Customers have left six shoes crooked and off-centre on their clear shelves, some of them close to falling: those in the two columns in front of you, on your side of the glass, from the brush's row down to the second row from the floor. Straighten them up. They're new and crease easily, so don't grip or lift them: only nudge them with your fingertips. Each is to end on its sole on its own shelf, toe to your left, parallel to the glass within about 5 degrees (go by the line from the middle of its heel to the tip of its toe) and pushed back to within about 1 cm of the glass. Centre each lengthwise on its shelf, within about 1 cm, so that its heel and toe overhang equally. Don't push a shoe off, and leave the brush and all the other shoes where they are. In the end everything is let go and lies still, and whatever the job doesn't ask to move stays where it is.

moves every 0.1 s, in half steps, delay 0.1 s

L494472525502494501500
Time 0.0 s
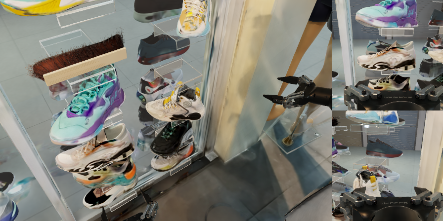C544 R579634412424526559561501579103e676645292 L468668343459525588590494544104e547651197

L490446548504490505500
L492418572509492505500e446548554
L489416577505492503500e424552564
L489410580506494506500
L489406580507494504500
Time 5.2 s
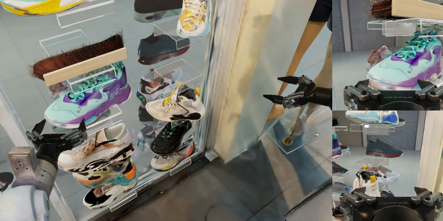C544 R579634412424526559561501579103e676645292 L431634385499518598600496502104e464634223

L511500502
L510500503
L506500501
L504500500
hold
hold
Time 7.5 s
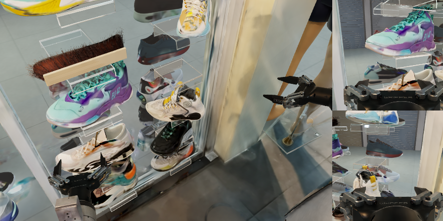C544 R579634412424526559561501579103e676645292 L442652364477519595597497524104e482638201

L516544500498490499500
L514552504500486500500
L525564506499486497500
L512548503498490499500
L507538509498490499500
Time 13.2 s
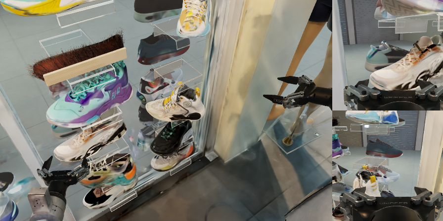C544 R579634412424526559561501579103e676645292 L423676385495521598600497506104e472646230

L529502518
L529502518
L528502515
L528502512
L528502512
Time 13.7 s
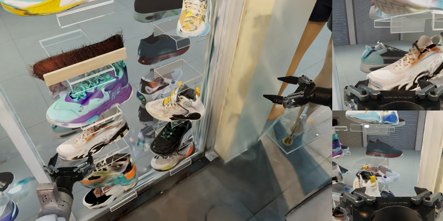C544 R579634412424526559561501579103e676645292 L426677388494521598600497507104e473647232

L529502513
L528504512
L526504511
L521504508
L519504504
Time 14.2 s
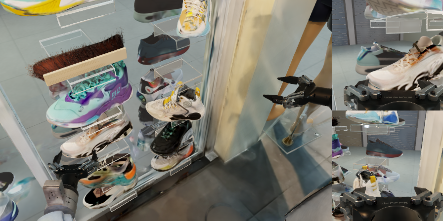C544 R579634412424526559561501579103e676645292 L429677390494521598600497507104e474648232

L515504502
L514504504
L514504504
L514504504
L512504503
L509504501
L506504501
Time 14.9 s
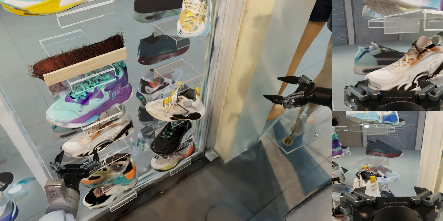C544 R579634412424526559561501579103e676645292 L430677390495521598600497506104e474648233

L504502500
L504502500
hold
hold
hold
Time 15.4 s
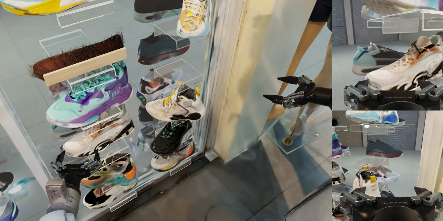C544 R579634412424526559561501579103e676645292 L431677391495521598600497505104e474648232

L492502493498498499500
L487502487498496499500
L486502473500494500500
L486502461500492500500
L496506444499490502500
L504498435499488502500
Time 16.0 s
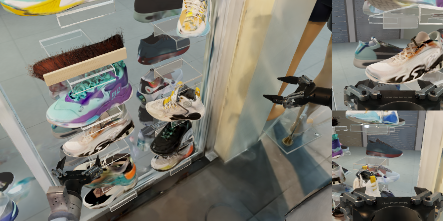C544 R579634412424526559561501579103e676645292 L432679385493522597600496508104e476648227

L512502437500490500500
L516516447499488502500
L513528452499486502500
L520536451497486501500
L507520469499490502500
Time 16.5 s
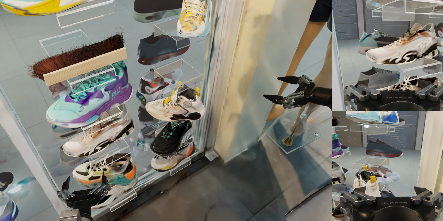C544 R579634412424526559561501579103e676645292 L437686371484525596598496518104e482647214

L507526481500490500500
L506540483499486502500
L518560478497486501500e547528496
L509538485500490500500e534520497
L501540491500488500500
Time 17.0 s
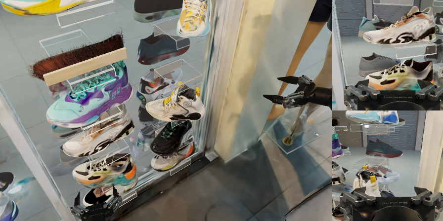C544 R579634412424526559561501579103e676645292 L444698366476527593597496526104e490651211

L498550496499484502500
L510562499497484498500
L502542497498488499500
L493530500499490502500
L488530504497488501500
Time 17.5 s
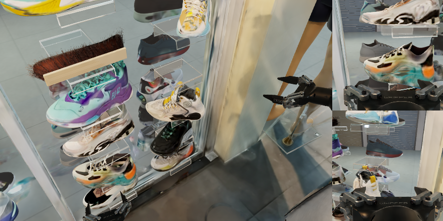C544 R579634412424526559561501579103e676645292 L447710365468529590594496535104e498656214

L490526508497488501500
L489518507499490502500
L488514504499492502500
L486510503499492502500
L485506502502494501500
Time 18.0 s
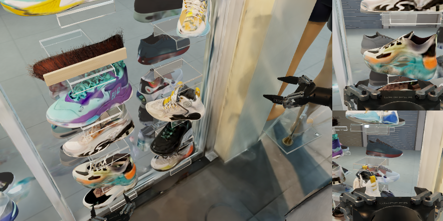C544 R579634412424526559561501579103e676645292 L448717367462531587591496541104e502660218

L486508501502494501500
L486508501499492502500
L486506503499492502500
L485500502
L480496498
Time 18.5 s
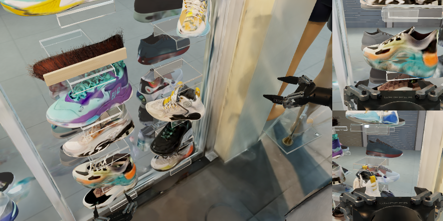C544 R579634412424526559561501579103e676645292 L449720368460532586590496544104e504661220

L481494496
L481494496
L481494496
L481494496
L485494498
L489494498
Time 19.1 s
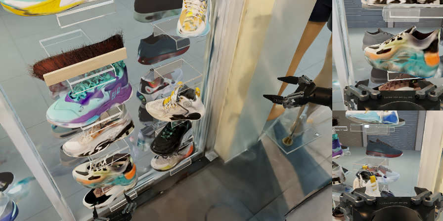C544 R579634412424526559561501579103e676645292 L448720368459532585589496545104e504661220

L494496499
hold
hold
hold
L493500524
L488498547
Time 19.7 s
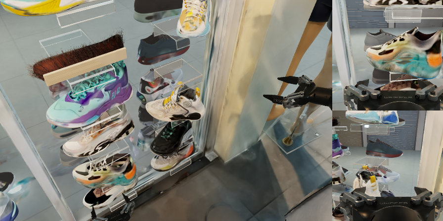C544 R579634412424526559561501579103e676645292 L446720368458531585589497545104e504662221

L494498552
L501502545500498500500
L511506539498492499500
L521504538498488499500
L525504543501486498500
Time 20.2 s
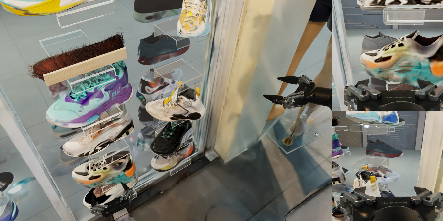C544 R579634412424526559561501579103e676645292 L445719379453531583587497550104e505665232

L523504544501486498500
L517504545498486499500
L510504546498486499500
L504502544500492500500e491502550
L500504539e474496540
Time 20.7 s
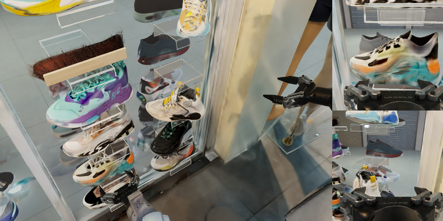C544 R579634412424526559561501579103e676645292 L447719389443531576579496561104e511669244

L494502529
L495502520
L498504511
L503504507e478494505
L503500483499514497500e453484462
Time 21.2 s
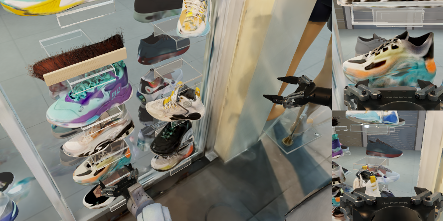C544 R579634412424526559561501579103e676645292 L446719394442531576579497562104e506667248

L503496464498530499500
L483492450499536502500
L472492453500536500500
L451490457499536502500
L443488463499536502500
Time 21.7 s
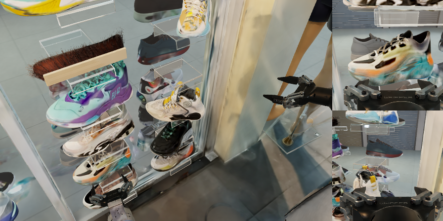C544 R579634412424526559561501579103e676645292 L444718386466531589593496537104e491660236

L435492472499534502500
L433492483499534502500
L440496499499526502500
L444498511499520502500
L477502512498510499500
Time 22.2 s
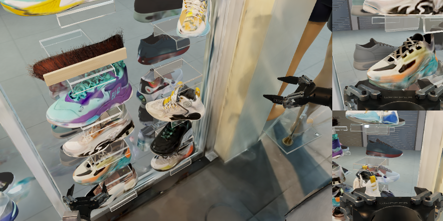C544 R579634412424526559561501579103e676645292 L431715382493531595600497508104e477651236

L488504512
L507508516
L516506519
L518506516
L521506512
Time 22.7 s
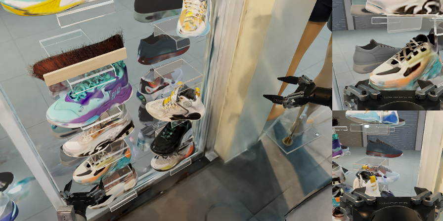C544 R579634412424526559561501579103e676645292 L429715386495531595600497507104e475651241

L520504510
L518504509
L522504511
L525504513
L529504513
